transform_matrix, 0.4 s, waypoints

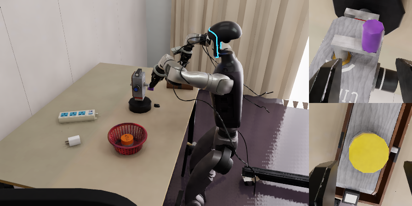R 297 -310 140, 23 12 -97, 45 -89 0, 53. L 355 32 170, 52 -14 -84, -18 94 -27, 44. Camera -97 1120 756, 32 -80 -51, -93 -37 0
right matrix: 0.864 0.448 0.229 0.297 0.432 -0.894 0.118 -0.310 0.257 -0.003 -0.966 0.140; gripper: 0.053
left matrix: -0.832 -0.183 0.524 0.355 -0.297 0.945 -0.140 0.032 -0.469 -0.272 -0.840 0.170; gripper: 0.044

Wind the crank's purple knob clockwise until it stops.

right matrix: 0.865 0.447 0.229 0.297 0.431 -0.895 0.117 -0.310 0.257 -0.003 -0.966 0.140; gripper: 0.054
left matrix: -0.836 -0.167 0.522 0.353 -0.295 0.940 -0.172 0.028 -0.462 -0.298 -0.835 0.144
